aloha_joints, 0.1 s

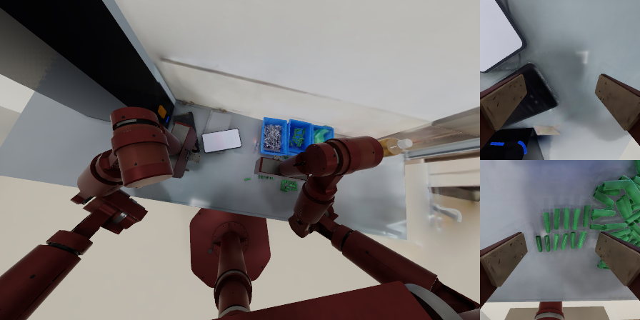R joints 156 -109 -101 -113 -20 141 19, 422 -173 34, 0 -1 -100, -27 -96 1, 74. L joints 4 105 -34 -94 -38 127 35, 500 116 46, 0 0 -100, -93 37 0, 74. Base. Head -8 80. Camera 396 -12 531, 17 -11 -98, -10 -99 9
[0.062, 1.835, -0.597, -1.639, -0.669, 2.216, 0.613, 1.00, 2.715, -1.908, -1.770, -1.966, -0.341, 2.454, 0.340, 1.00, 0.000, 0.000, 0.000, -0.139, 1.394]

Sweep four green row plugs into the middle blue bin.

[0.062, 1.835, -0.597, -1.639, -0.669, 2.216, 0.613, 1.00, 2.681, -1.910, -1.785, -1.977, -0.342, 2.435, 0.357, 1.00, 0.000, 0.000, 0.000, -0.139, 1.394]
